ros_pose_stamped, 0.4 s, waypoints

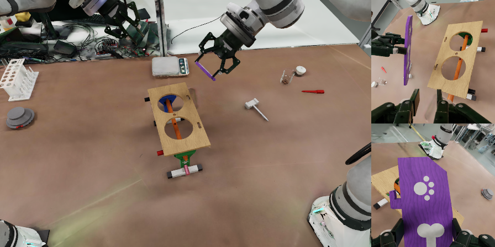R 431 -125 337, -34 72 -60, 61 66 45, 72. L 527 88 412, -33 -61 -72, -44 77 -46, 30. Camera -202 3 857, 62 -6 -79, -10 -99 0
right_pose: {position: {x: 0.4306, y: -0.1249, z: 0.3370}, orientation: {x: -0.240, y: -0.863, z: -0.339, w: 0.289}}
right_gripper: {position: 0.0718}
left_pose: {position: {x: 0.5272, y: 0.0885, z: 0.4122}, orientation: {x: 0.169, y: -0.911, z: 0.294, w: 0.234}}
left_gripper: {position: 0.0299}

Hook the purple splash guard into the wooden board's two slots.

right_pose: {position: {x: 0.4387, y: -0.0229, z: 0.3779}, orientation: {x: -0.185, y: -0.845, z: -0.378, w: 0.331}}
right_gripper: {position: 0.0320}
left_pose: {position: {x: 0.5259, y: 0.0889, z: 0.4119}, orientation: {x: 0.168, y: -0.911, z: 0.292, w: 0.236}}
left_gripper: {position: 0.0296}
